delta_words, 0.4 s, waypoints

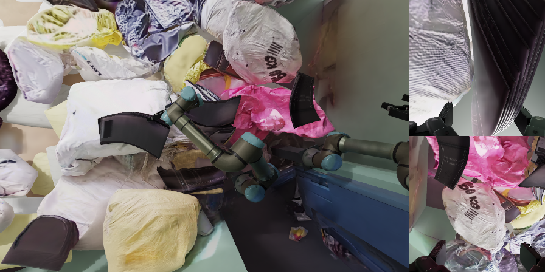R 779 650 106, -15 88 45, -95 0 -32, 88. L -203 1134 58, -93 10 -36, -3 -98 -21, 74. Camera 1496, 10 99 -4, 99 -10 0

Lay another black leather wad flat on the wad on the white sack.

L right 30 up 13 away 54 tipaway 6 cw 9 tipright 6 open 13
